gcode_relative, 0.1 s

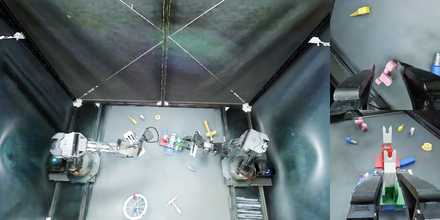R 143 -110 96, 26 93 -27, 96 -27 0, 16. L 140 180 109, 49 22 -84, -64 -56 -52, 37. Camera -202 5 1269, 43 -2 -90, 2 -100 3

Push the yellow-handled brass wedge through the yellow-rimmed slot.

T1 G91 G1 X0.0 Y0.0 Z0.0 A0.0 B0.0 C0.0 S0.0
T2 G91 G1 X4.8 Y0.4 Z-1.9 A-1.1 B-1.4 C3.3 S37.6
